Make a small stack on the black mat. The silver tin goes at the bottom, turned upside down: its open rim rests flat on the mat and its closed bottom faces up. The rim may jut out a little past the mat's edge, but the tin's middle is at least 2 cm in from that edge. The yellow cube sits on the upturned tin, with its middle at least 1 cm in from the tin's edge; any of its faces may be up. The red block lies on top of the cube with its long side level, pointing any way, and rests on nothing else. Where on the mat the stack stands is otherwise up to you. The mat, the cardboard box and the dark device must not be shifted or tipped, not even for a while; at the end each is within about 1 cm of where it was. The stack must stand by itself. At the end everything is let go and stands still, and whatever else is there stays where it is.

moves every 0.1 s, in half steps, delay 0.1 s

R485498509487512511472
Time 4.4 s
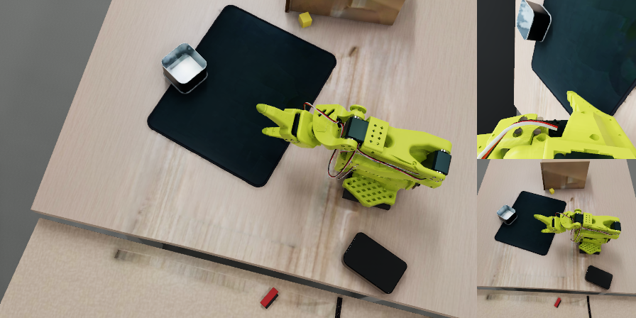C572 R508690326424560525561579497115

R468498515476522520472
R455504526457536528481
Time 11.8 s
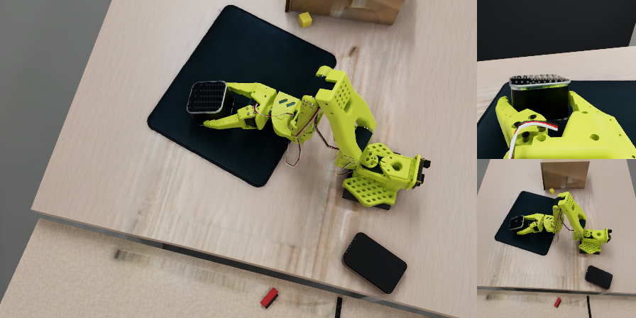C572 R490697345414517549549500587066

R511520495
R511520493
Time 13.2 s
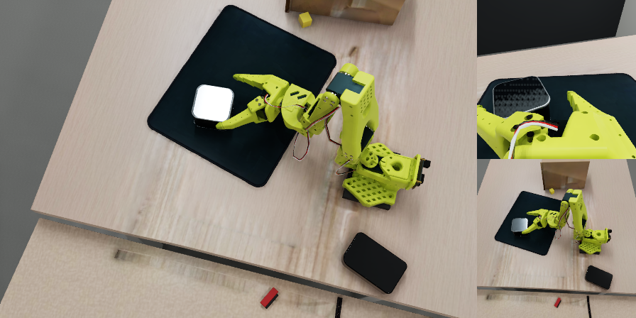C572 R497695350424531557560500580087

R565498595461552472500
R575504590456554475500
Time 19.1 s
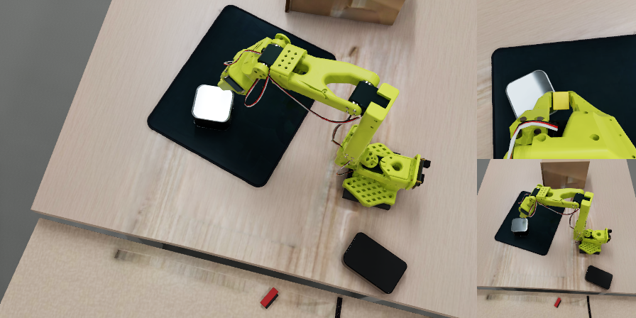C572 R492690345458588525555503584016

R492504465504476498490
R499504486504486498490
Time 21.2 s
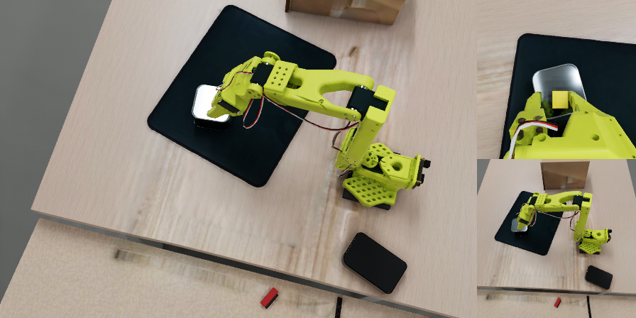C572 R490692338457588519541500591030

R510464441496480496500
R520484404493466487500
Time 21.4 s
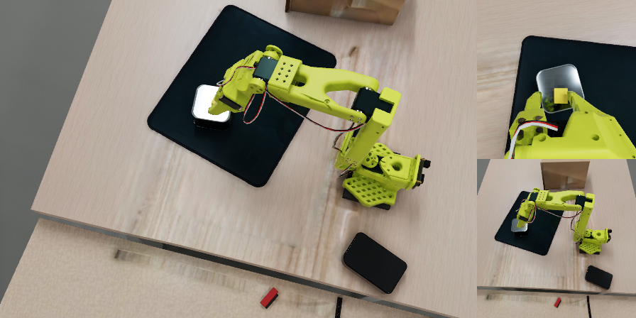C572 R491687335457589518537500593030

R529496390492458481500
R531500393494456481500
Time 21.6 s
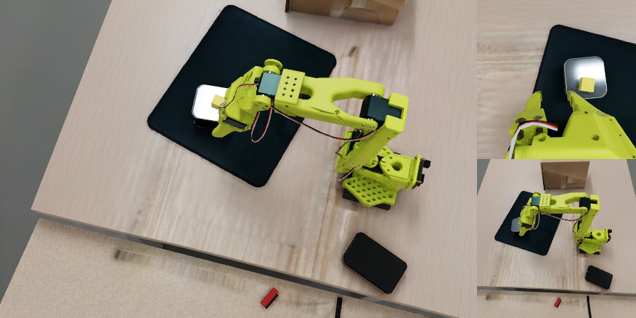C572 R493686324460591509522500598030

R523502390496452479500
R518502387498450478500
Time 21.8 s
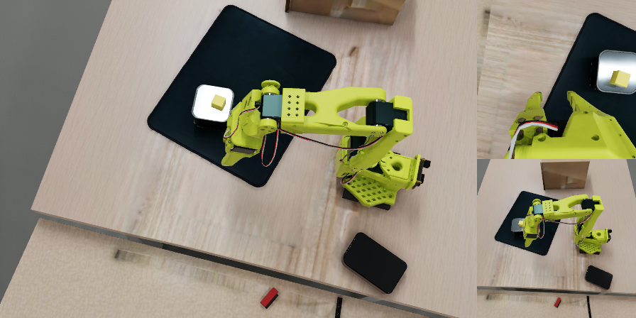C572 R495686312466594501502500600030

R526498388500448480500
R535498391504450480500
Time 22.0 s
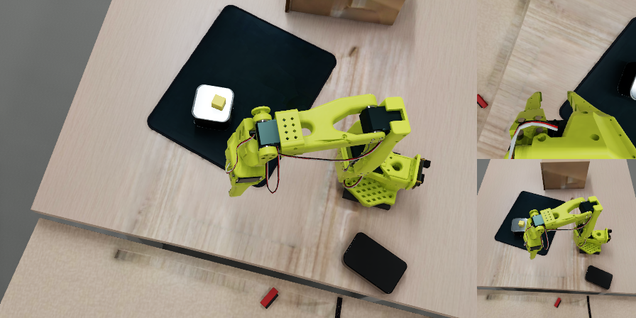C572 R498686299474596494480500598030

R538512399504454482500
R538526407505460486500
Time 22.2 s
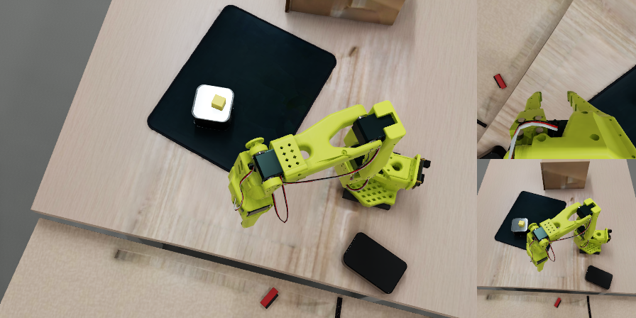C572 R501687288482598491459500591030

R532556419505468488500
R525580428505476490500
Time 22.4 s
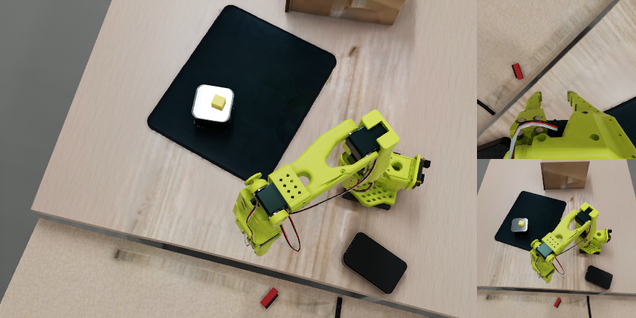C572 R505691278488599491444501583030

R527588434507478491500
R531588437509478491500
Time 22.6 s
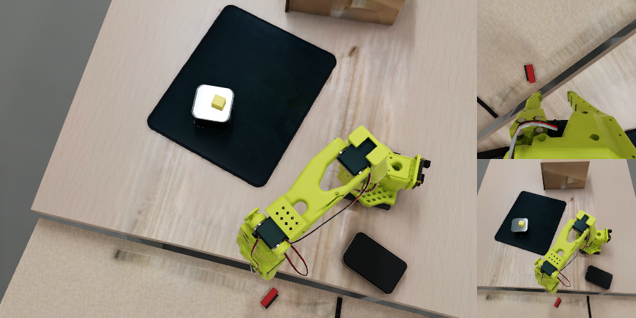C572 R509703269495600494432501574030

R523564450505486494500
R518542466502494496500
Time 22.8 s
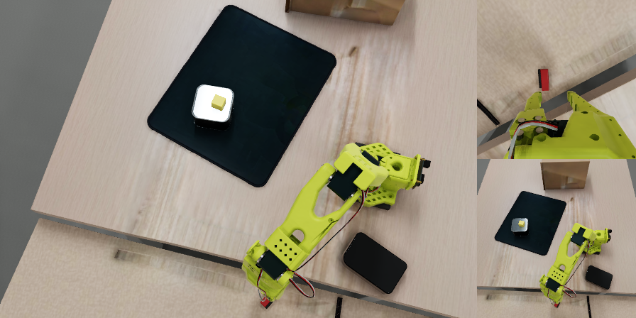C572 R512711264498600496426501567030

R506518481
R501504494498506500500
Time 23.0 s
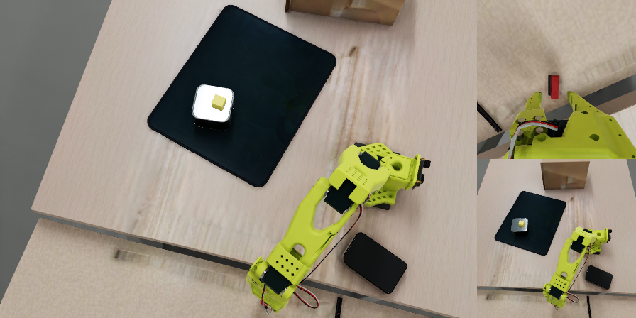C572 R513713262499600497424501565030

R496496498498508502500
R496496498498508500500
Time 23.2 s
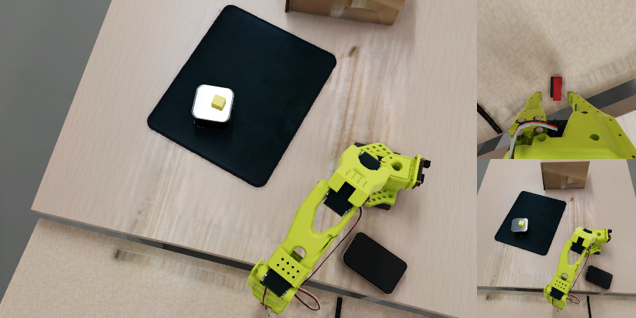C572 R513713261498600497424501565030

R498498500500510500500
R498498500498510500500
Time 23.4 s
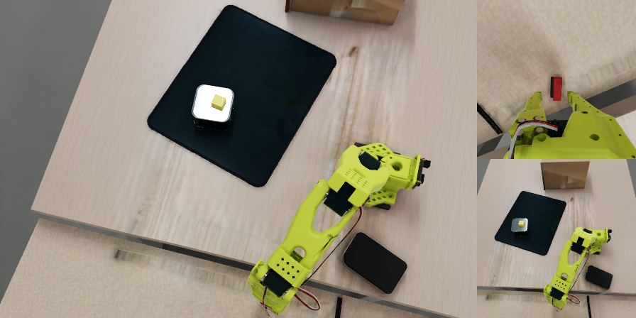C572 R513713261498600496424501565030

hold
hold
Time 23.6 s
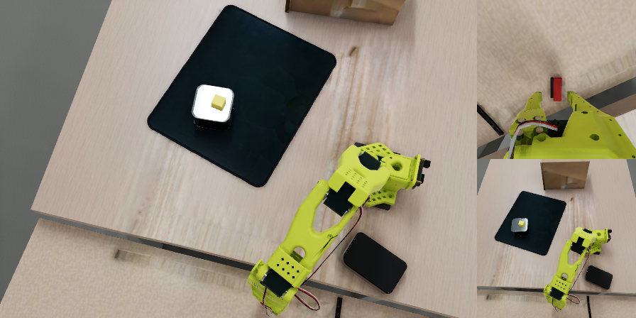C572 R513713261498600496425501567030

hold
R500508502
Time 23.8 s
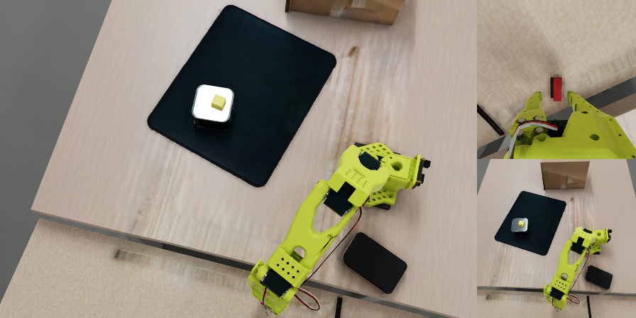C572 R513713261498600496426501567030

R502516504502502498500
R504522504
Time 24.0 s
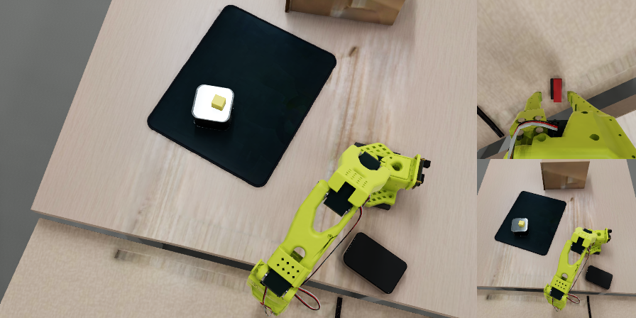C572 R513714261498600496426501567030

R502526504
R500518502
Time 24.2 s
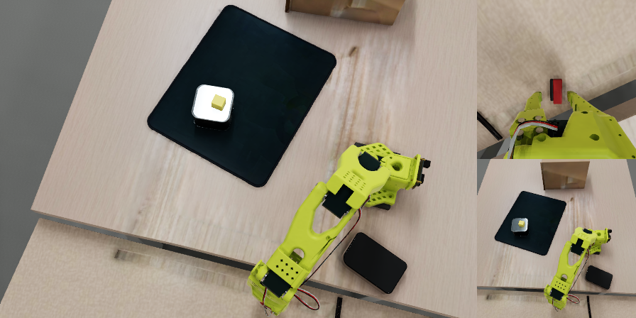C572 R513716261498600496426501568030

R502512502
R502506502
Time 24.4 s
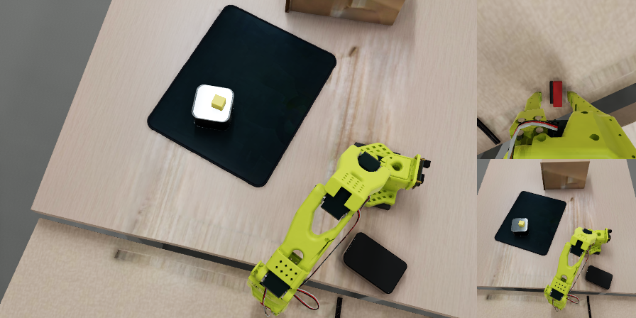C572 R513717261498600496426501568030

hold
hold
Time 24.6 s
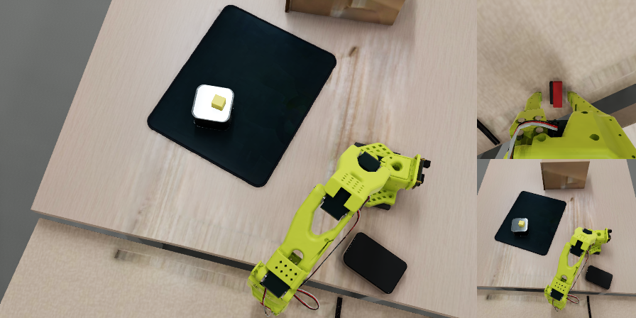C572 R513717261498600497426501568030

hold
R500502502500500500477
R500502502500500500477
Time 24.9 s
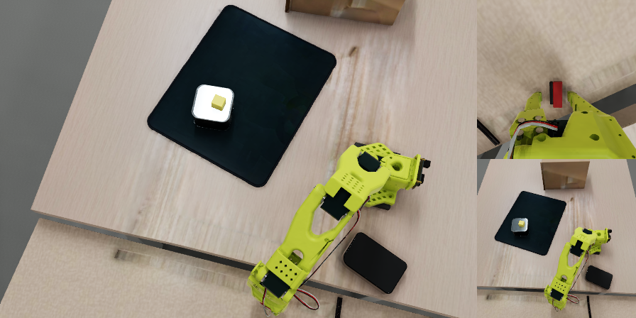C572 R513717261498600496426501568026

R502502502502500498486
R500502500500500500494
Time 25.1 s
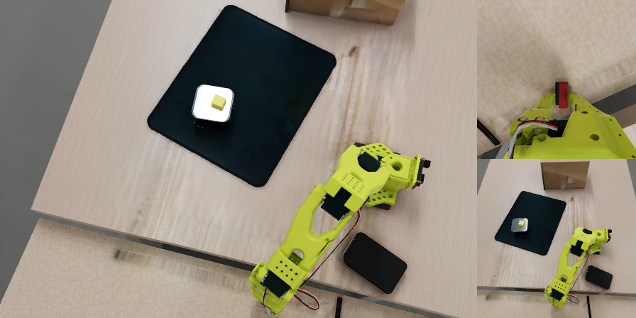C572 R513717261498600496426501568014

R500502500500500500494
R500502500500500500495
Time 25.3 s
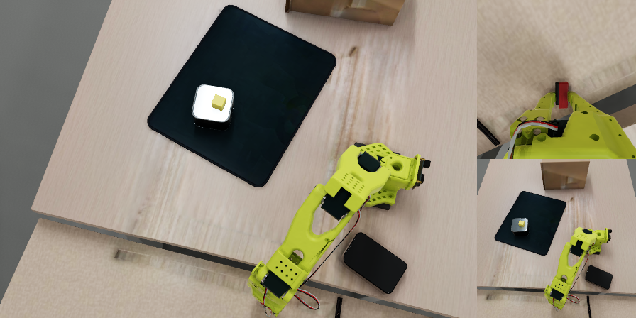C572 R513717261498600496426501568014

R500502500
R500502500
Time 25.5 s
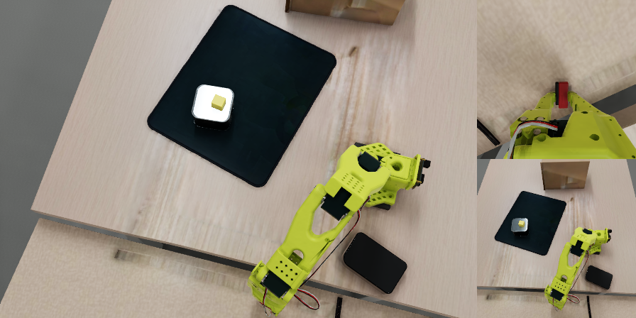C572 R513717261498600496426501568014

R500502500
R500500500
R493476505500504500490
R485454511498508502490
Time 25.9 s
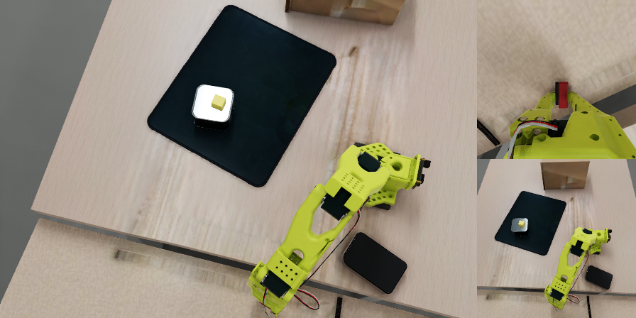C572 R513717261498600496426501568014

R472422519493512505490
R457396526489518509490
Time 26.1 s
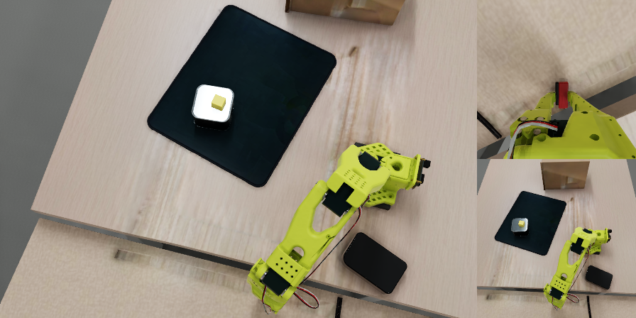C572 R512713263498600496428501570014

R456392534489520511490
R454392538489522513490
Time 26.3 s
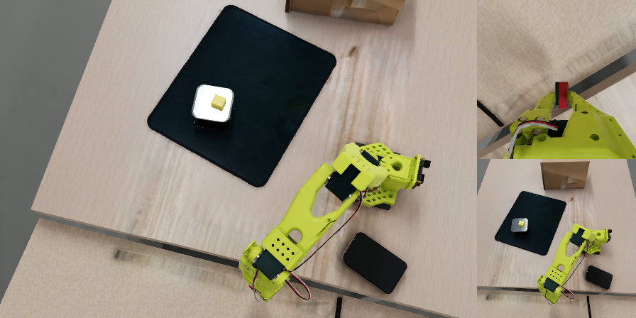C572 R508703266496600495434501575014

R451406547491526513490
R448420557491528513490
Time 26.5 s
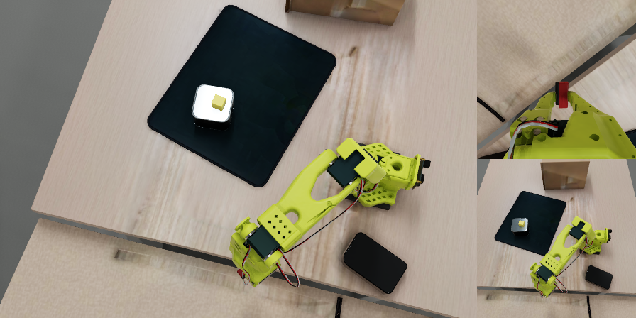C572 R504693270492599492442501581014

R448454577497536508490
R446484591500542504490
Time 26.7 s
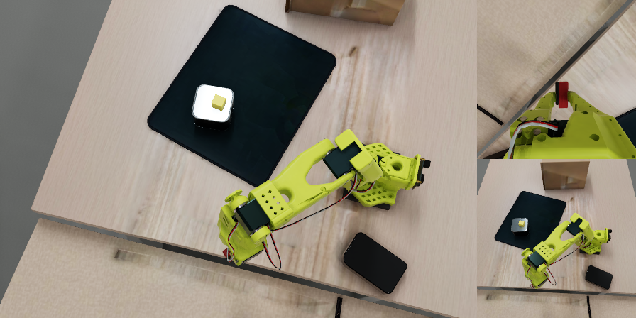C572 R498687277488599492453502588014

R455494604502544500490
R461490607502544502490
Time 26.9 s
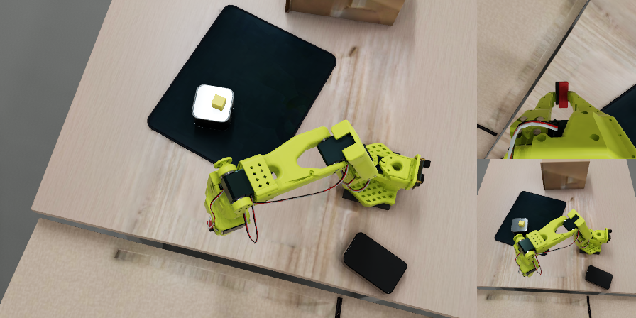C572 R491685290485599495474501597014

R473494612502544502490
R482494615502542504490
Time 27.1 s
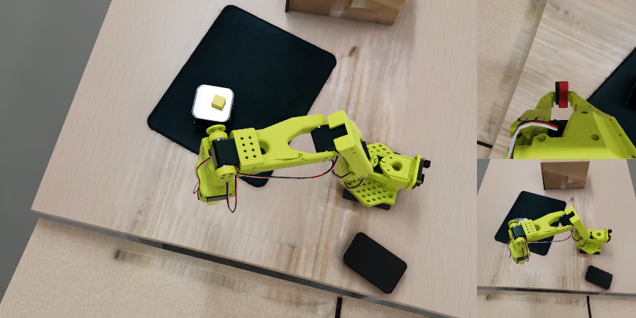C572 R488685299484599497488501599014

R494492616502542504490
R504492615502540502490
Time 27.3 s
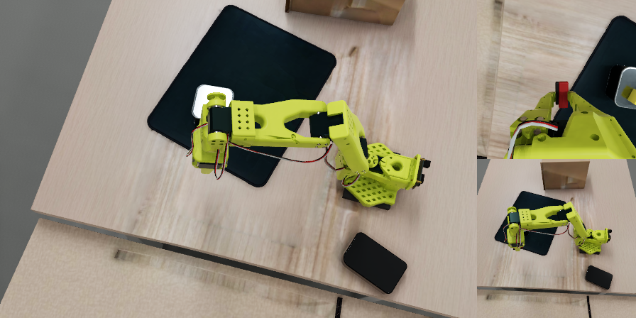C572 R487686311485599500507501600014

R515494610502538502490
R521498607502536502490
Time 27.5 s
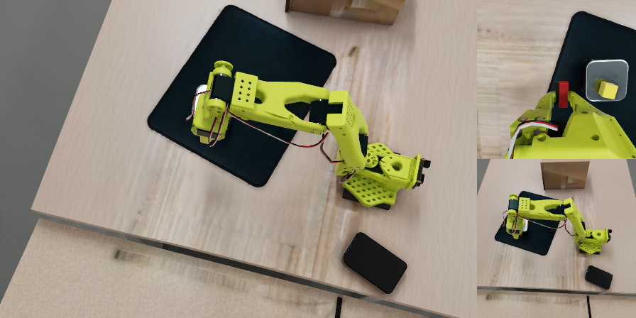C572 R488685323484599503525501597014

R519502572502522498490
R516508542500510496490
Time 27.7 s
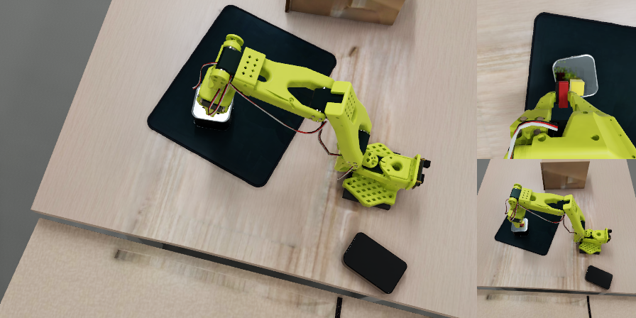C572 R490686333486599506539500592014

R506500519
R505496509
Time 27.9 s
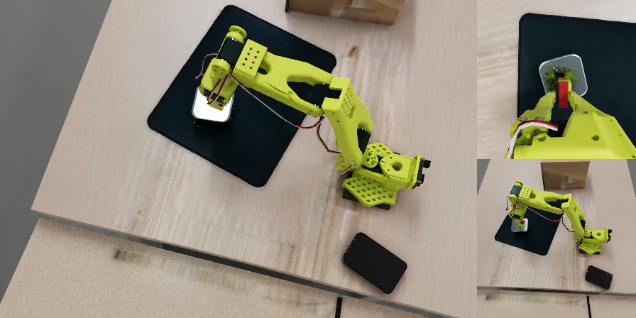C572 R491688337488599506544500590014

R502494502502494500490
R502492502502494500490
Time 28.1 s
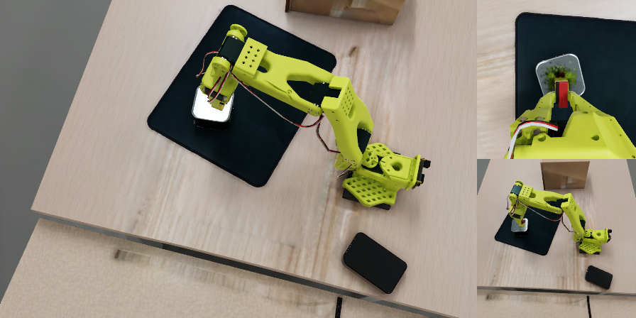C572 R491688337488599506544500590014

R500494502502492502490
R502494502502492502490
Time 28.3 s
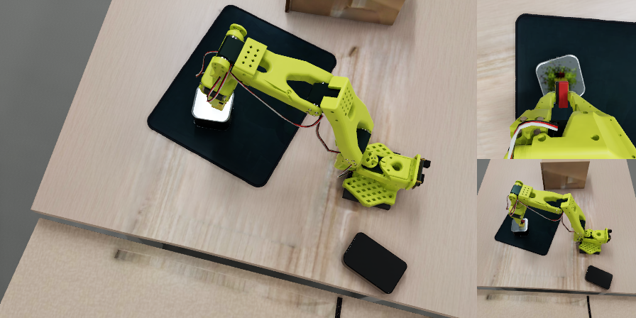C572 R491688337488599506543500590014

R502494502
hold
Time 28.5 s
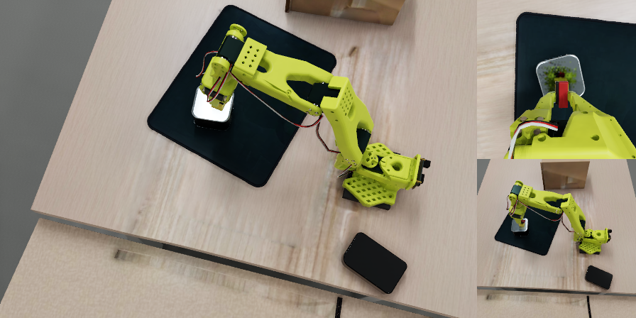C572 R491688337488599506541500591014

hold
hold
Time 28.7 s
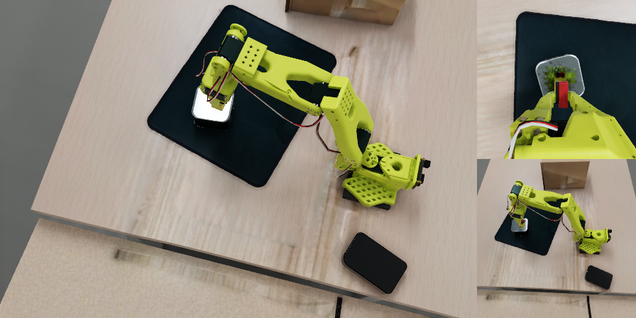C572 R491688337488599506541500591014

R500502502
R498506504500502500490
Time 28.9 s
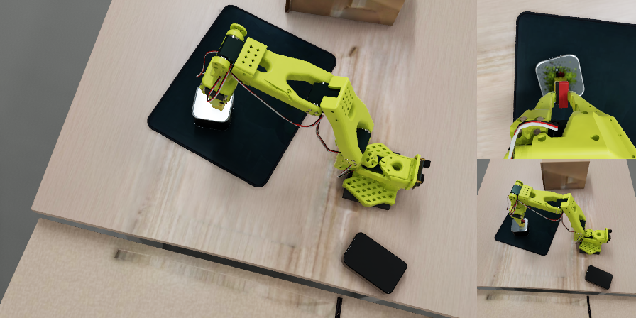C572 R491688337488599506540500591014

R500512504498502498490
R500518502498502496490
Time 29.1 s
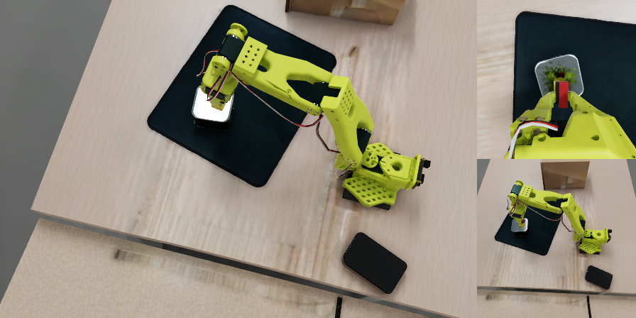C572 R491688337488599506541500591014

R498512502
R498504502502500502490
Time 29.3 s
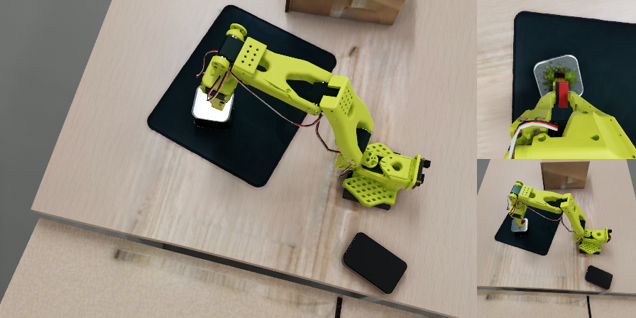C572 R491689337489599505541500591014

hold
hold
